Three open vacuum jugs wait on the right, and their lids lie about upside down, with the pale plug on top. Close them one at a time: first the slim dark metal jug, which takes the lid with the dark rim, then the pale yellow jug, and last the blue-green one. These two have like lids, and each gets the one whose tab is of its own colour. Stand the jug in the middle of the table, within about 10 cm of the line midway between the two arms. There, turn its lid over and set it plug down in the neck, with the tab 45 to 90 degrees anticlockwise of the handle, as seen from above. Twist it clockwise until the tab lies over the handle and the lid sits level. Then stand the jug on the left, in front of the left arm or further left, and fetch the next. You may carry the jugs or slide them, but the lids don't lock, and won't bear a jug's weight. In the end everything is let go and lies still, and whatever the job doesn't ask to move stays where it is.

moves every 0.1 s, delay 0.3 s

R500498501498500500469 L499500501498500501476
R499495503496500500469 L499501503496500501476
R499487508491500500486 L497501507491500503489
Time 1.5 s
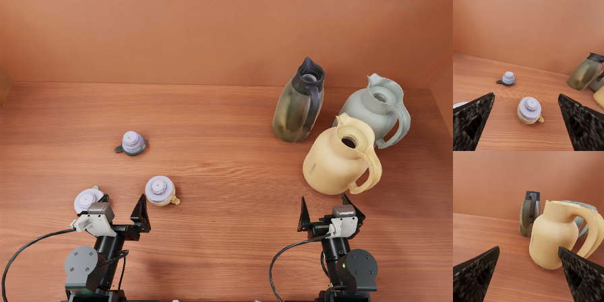C560 R560666316494507600599491507094 L441666314508510599598479494094

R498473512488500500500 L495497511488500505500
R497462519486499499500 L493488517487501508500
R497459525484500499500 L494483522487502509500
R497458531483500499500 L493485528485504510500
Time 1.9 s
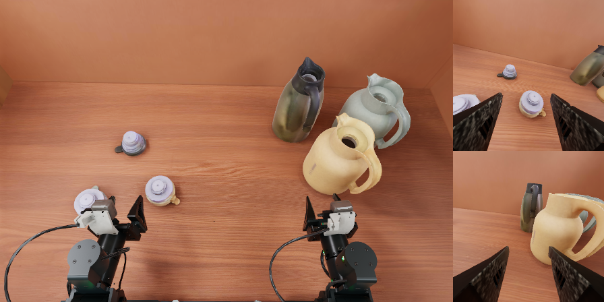C560 R559667318493520598599492509064 L440673315507524597598479498071

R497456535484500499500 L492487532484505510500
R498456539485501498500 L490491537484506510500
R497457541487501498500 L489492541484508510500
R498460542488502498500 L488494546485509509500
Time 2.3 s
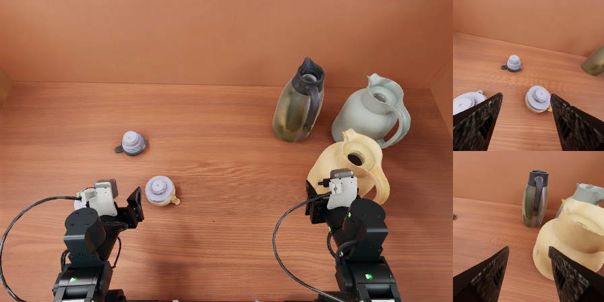C560 R558658326491545589599495512064 L437674323505547588599487501071

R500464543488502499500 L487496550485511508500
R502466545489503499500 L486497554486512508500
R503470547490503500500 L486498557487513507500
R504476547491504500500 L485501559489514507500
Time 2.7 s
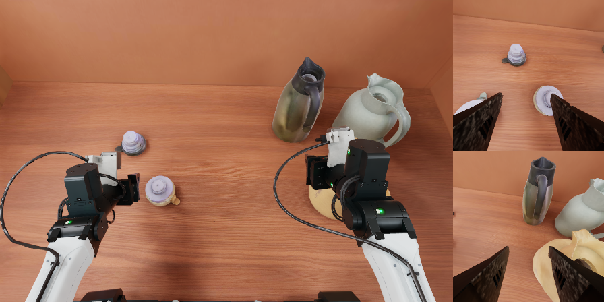C560 R557650339492565576599496514064 L434678335506570571600494498071

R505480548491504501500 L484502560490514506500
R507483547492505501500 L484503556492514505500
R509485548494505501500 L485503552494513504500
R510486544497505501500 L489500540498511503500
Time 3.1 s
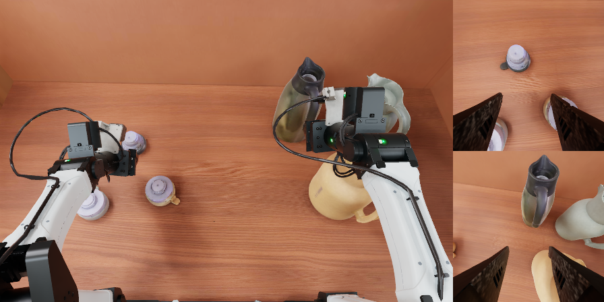C560 R556645354492577563599498514064 L429683352509584553599497487071

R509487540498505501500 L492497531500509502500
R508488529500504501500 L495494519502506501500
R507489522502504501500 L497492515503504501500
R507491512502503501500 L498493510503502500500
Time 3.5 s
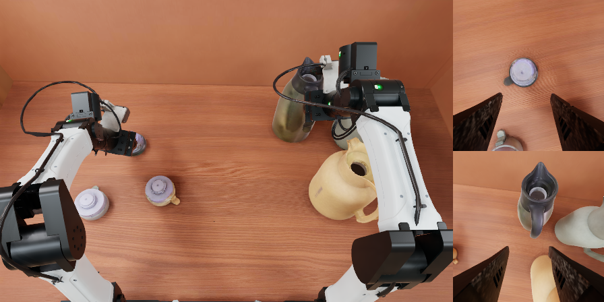C560 R557643368494583555599500512064 L426687364511589544598499478071

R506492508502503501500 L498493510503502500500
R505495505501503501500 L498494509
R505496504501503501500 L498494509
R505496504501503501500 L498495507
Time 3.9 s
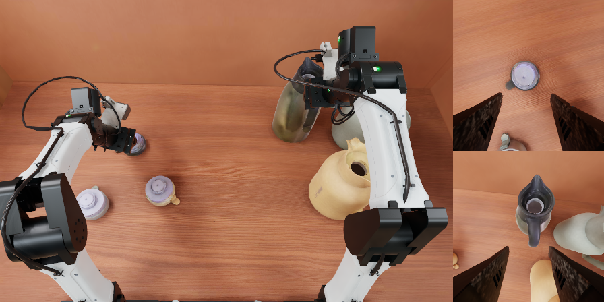C560 R558641372494583556599500511064 L425687365511589544597500476071

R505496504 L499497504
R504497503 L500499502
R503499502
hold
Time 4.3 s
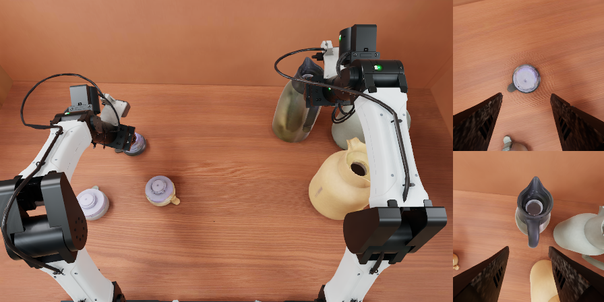C560 R558641373494583556600501510064 L425685367512588546597501475071

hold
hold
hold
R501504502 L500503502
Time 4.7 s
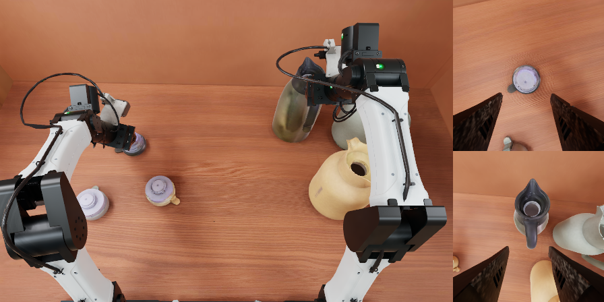C560 R559640373494582556600501508064 L425685367512588546597500474071

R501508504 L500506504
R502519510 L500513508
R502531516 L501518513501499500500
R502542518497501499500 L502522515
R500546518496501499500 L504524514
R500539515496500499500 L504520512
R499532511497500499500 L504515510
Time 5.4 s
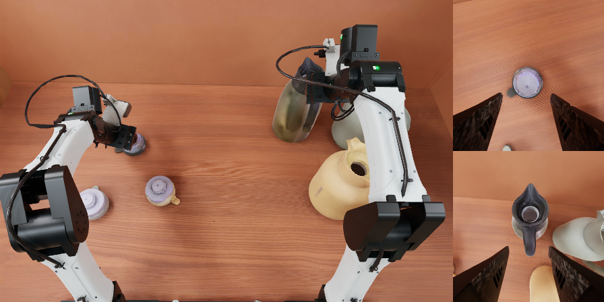C560 R559645379495581559600501508064 L424691371512588546597500474071

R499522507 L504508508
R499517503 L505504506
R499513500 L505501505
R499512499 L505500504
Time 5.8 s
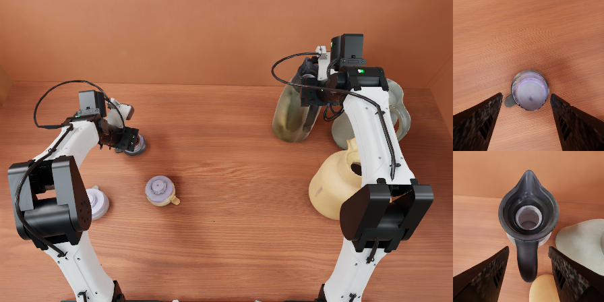C560 R560654384495582557600501507064 L424697373512588545597500475071

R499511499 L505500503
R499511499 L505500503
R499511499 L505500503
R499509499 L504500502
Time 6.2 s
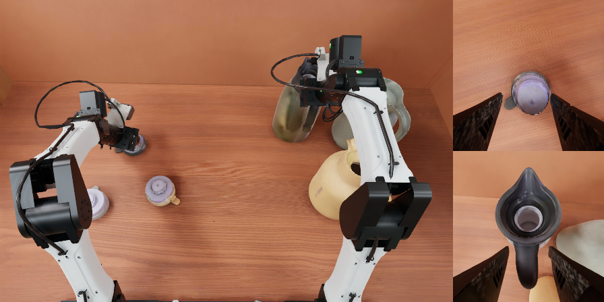C560 R560654384495582558600501507064 L424698374512588546597500475071

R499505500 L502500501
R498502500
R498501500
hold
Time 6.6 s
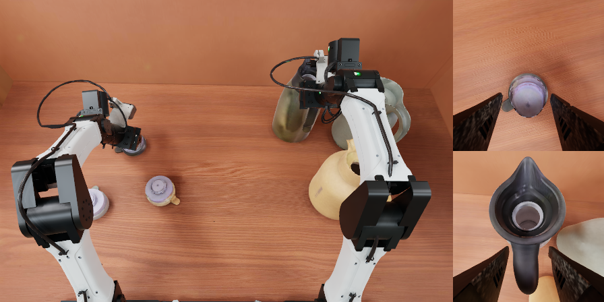C560 R560657384496582556600501507064 L425698374512588546597499475071

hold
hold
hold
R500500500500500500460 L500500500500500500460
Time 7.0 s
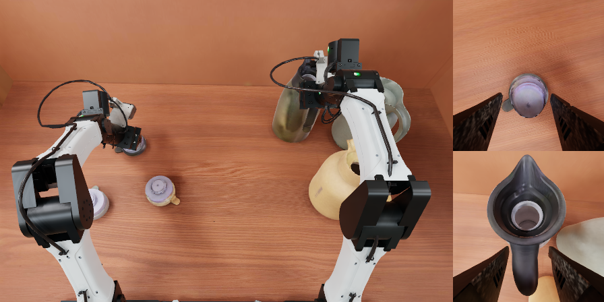C560 R560657384496583556600501507064 L425698374511588546597500476071

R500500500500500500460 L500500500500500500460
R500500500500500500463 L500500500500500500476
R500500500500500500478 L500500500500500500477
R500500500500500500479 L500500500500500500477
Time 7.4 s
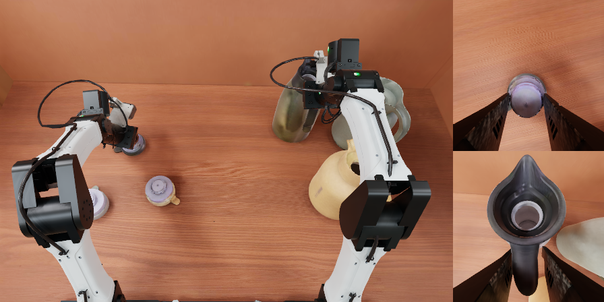C560 R559657384496583556600500507028 L425698374511588546597500476049

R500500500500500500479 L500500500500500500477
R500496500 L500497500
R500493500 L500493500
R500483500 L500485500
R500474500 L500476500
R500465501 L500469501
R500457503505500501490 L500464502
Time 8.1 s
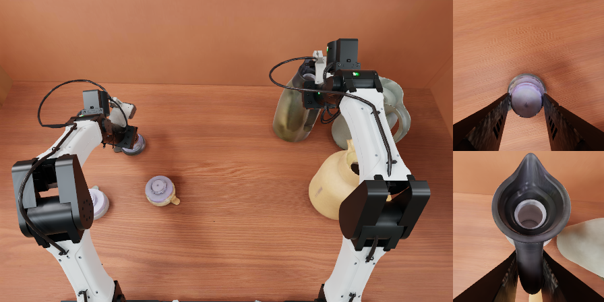C560 R559657384496583555600500507028 L425697374511588546597500476049

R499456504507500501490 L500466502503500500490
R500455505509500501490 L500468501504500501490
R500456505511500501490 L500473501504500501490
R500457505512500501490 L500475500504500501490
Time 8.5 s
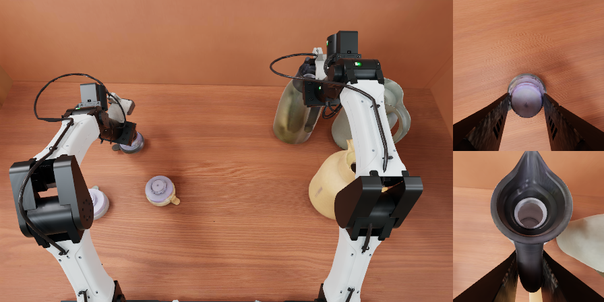C560 R560656383496588548600501507027 L425692374512589543597499476049

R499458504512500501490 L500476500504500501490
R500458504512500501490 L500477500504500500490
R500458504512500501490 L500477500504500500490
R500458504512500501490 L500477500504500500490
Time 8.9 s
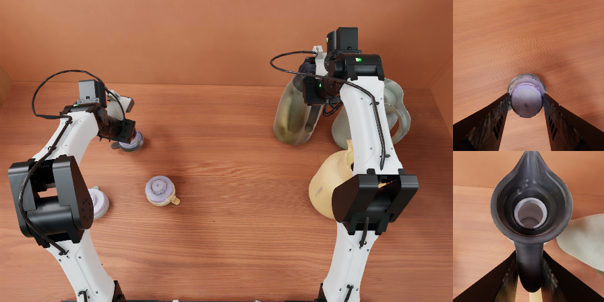C560 R560656383496588547600501507027 L425691375512590543597499476049

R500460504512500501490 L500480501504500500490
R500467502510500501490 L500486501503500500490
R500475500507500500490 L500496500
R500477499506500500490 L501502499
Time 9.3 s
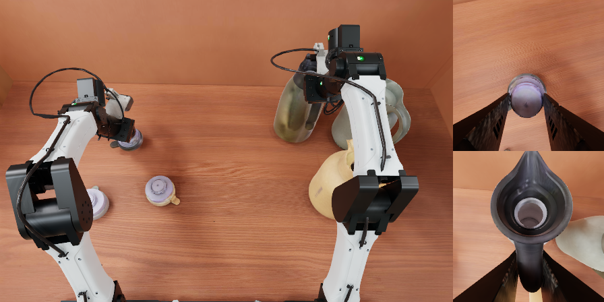C560 R559652384496586550600501507027 L425687375511588545597500476048

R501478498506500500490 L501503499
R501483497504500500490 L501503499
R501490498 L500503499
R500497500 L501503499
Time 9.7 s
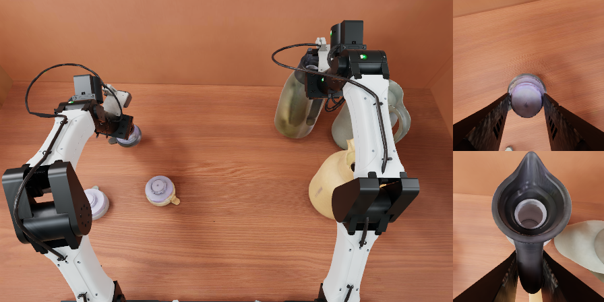C560 R559648384496584553600500507027 L425685375511588547597501476048

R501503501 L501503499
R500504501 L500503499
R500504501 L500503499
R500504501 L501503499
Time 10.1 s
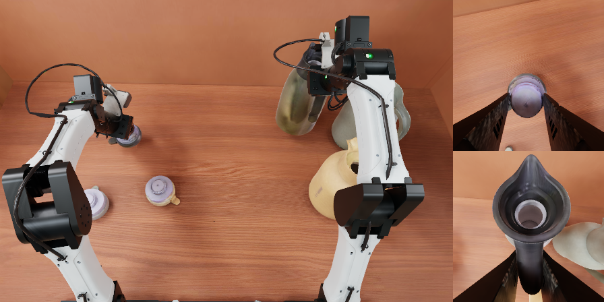C560 R559644384496583556600500507027 L425685375511588547597500476048

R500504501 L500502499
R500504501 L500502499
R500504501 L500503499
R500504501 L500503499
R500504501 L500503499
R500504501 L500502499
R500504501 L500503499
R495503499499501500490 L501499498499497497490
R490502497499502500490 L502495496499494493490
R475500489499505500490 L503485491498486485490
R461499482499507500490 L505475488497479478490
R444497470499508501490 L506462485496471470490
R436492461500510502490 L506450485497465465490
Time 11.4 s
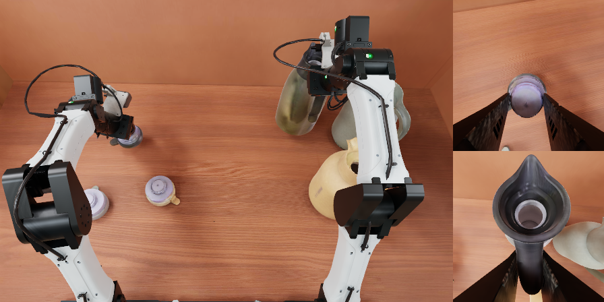C560 R559645384497583556600500505027 L427685373515588544598494480048

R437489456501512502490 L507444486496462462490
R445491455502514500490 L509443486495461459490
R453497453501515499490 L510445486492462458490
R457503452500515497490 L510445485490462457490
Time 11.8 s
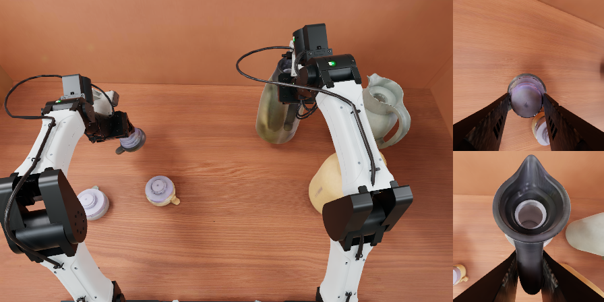C560 R535645374497584554600502502027 L428676367528586544592464513048

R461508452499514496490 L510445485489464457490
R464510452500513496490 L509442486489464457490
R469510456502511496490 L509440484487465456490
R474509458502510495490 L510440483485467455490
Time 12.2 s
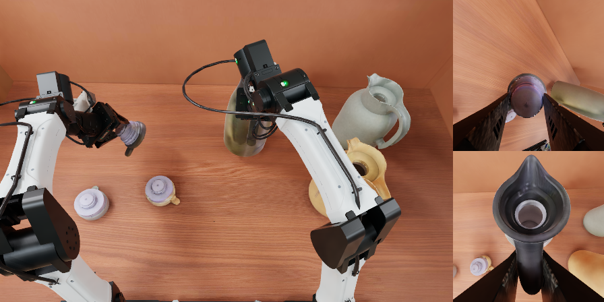C560 R513644360498584554600504497027 L431663361543577547559436550048

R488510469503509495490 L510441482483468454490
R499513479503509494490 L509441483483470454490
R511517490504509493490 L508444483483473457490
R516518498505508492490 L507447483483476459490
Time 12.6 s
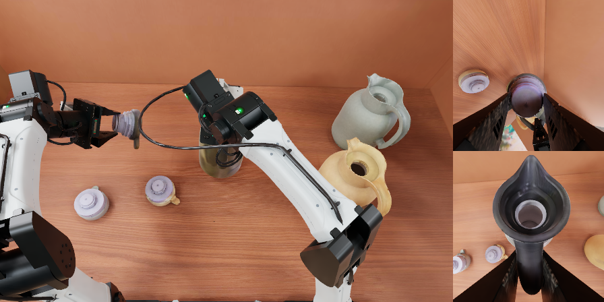C560 R496648345497585552600506495027 L433648355555564553507433574048

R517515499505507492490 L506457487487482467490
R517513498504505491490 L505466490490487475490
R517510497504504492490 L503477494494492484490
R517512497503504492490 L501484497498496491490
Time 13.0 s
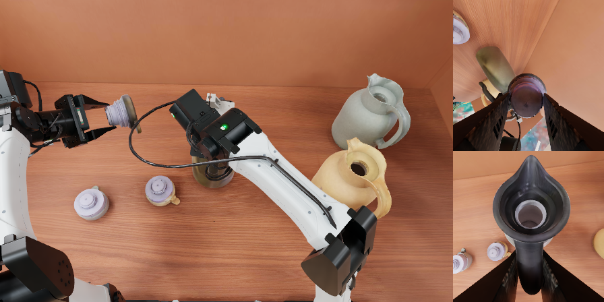C560 R495655343499585552599507491027 L434635350562551559463452580048

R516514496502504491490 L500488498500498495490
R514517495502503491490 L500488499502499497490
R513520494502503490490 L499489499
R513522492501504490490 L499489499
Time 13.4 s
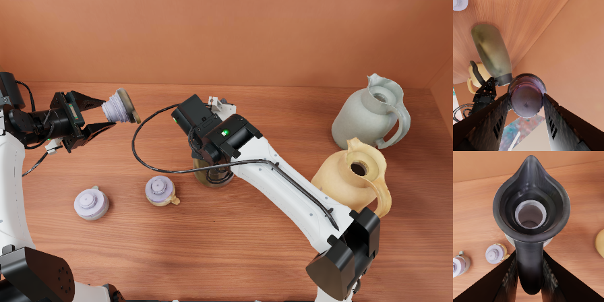C560 R495655343499584554599508490027 L436632349564548560453463580048

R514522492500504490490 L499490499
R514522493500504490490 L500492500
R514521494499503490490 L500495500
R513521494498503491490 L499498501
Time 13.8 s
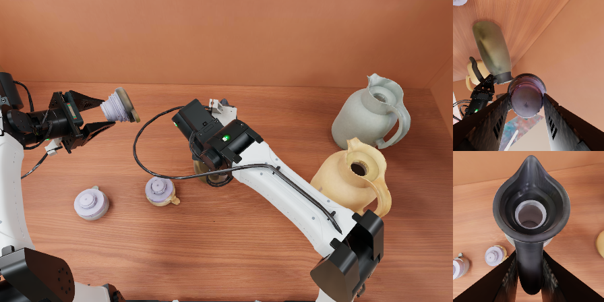C560 R495656343499582557599508490027 L435630348565546560452463580048

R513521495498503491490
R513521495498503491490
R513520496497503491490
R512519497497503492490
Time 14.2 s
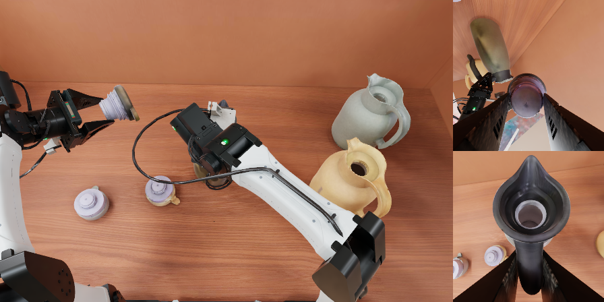C560 R495656342499581559599508490027 L435629348565545561452462579048

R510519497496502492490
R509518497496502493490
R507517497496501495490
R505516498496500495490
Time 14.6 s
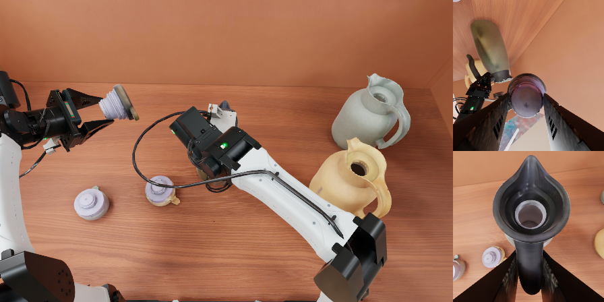C560 R497657342503580560599505489027 L435629348565545561452462579048

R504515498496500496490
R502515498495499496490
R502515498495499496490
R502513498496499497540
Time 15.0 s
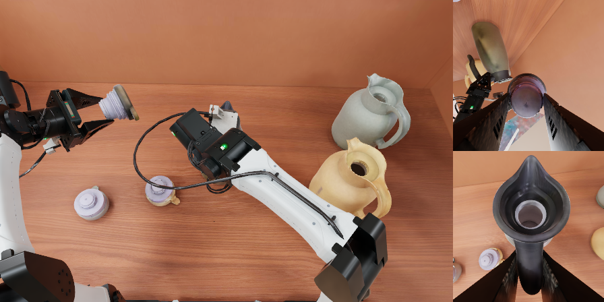C560 R497657342504579561599504487027 L435629348565545561452462579048

R502511498496499497540
R499501495496499498540
R493487492498498501528
R486471487500498505521
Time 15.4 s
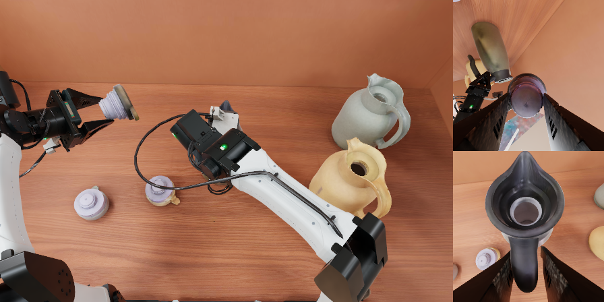C560 R500659341509581558599499486065 L435629348565545561452462579048

R480457483502499508507
R469450482502500518500
R461448485502501526500
R453453492499503539500
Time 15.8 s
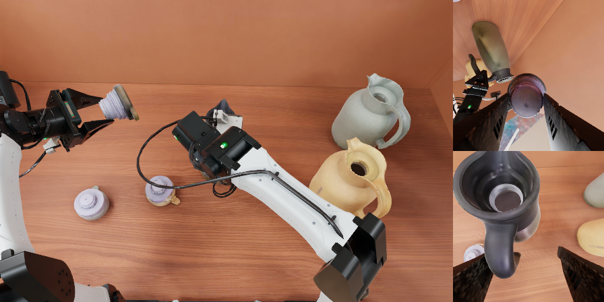C560 R502655336513583554599494486093 L435629348565545561452462579048

R444458497496503549500
R438462506493501556500
R439459513491499560500
R441458523490496562500
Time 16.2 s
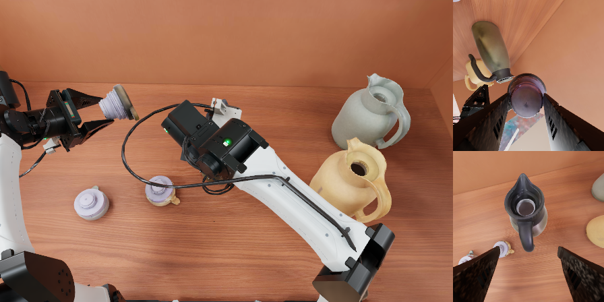C560 R492643335493581558596522481093 L435629348565545561452462579048

R441463526489492560500
R439473525487484556500
R436482525487478553500
R438500517487471544500
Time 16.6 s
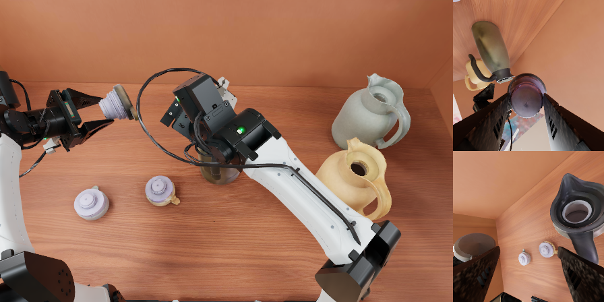C560 R475632349450563560564573477093 L435629348565545561452462579048

R443511506487466537500
R456509492490468526500
R468504483492471518500
R480497480496478511500
